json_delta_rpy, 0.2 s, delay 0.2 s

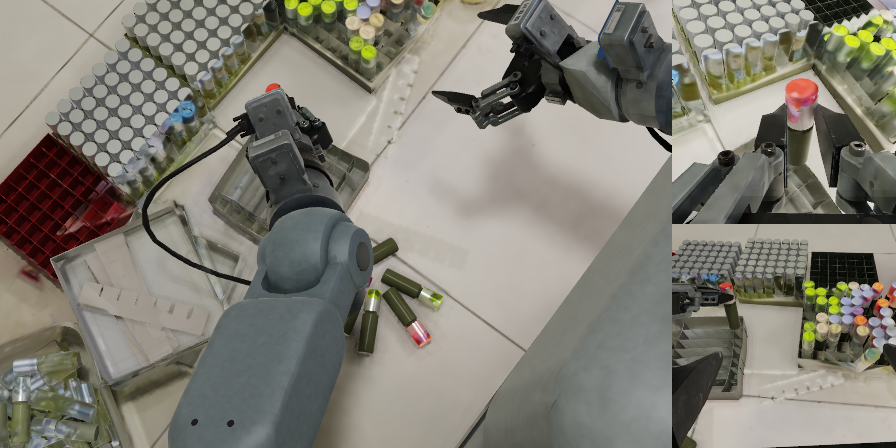R 293 -220 232, 80 10 -59, 14 -99 1, 101. L 440 -94 125, 61 -51 -60, -51 -84 19, 17. Camera 131 192 1108, 16 -21 -96, -79 -62 0

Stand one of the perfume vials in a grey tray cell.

{"left": {"position": {"x": 0.4, "y": 0.1, "z": -0.2}, "grip": 0.00}}
